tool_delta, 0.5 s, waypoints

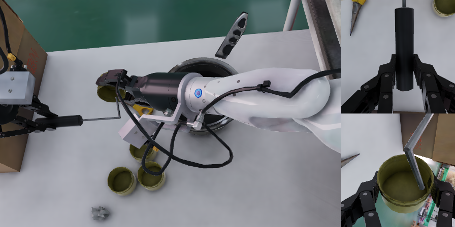R -220 531 351, -80 45 40, -45 -89 9, 61. L -334 505 263, 29 95 12, -1 13 -99, 22. Camera 701, -14 88 46, 99 15 0

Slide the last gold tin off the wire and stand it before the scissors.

R560418446517512528489 L459534560490499474489
